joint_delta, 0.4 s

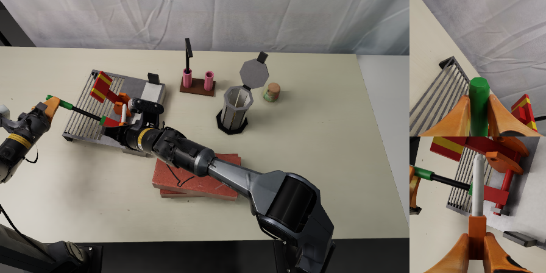R joints 55 115 -89 -3 18 65, 317 171 173, 46 60 -66, 10 -77 -63, 15. L joints 35 109 -41 63 -63 -90, 421 381 151, 93 -31 -22, 5 -48 87, 19. Camera 0 1 847, 41 -6 -91, -3 -100 5

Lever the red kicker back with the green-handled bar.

R544574405471566641485 L500500500500500500481
